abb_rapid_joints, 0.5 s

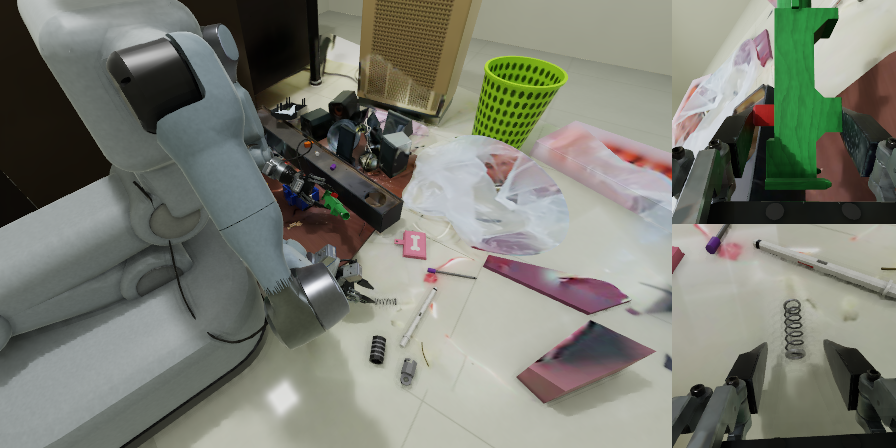R joints -58 47 -45 89 68 39 72, 301 -339 38, 60 -50 -63, -64 -77 0, 45. L joints 3 -62 113 -75 -11 -23 -47, 401 -27 136, 41 -86 -29, -68 -8 -73, 57. Camera -97 -660 893, 43 53 -74, 77 -63 0
T_ROB_R: MoveAbsJ [-58.3,47.5,-44.6,89.2,68.3,39.0,71.9], vmax, fine, tool0;
T_ROB_R: g_MoveTo 45.1;
T_ROB_L: MoveAbsJ [2.8,-61.7,112.6,-74.5,-10.9,-22.9,-46.8], vmax, fine, tool0;
T_ROB_L: g_MoveTo 57.3;

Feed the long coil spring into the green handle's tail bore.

T_ROB_R: MoveAbsJ [-60.1,50.0,-41.0,84.4,68.7,37.9,67.5], vmax, fine, tool0;
T_ROB_R: g_MoveTo 39.2;
T_ROB_L: g_MoveTo 17.2;
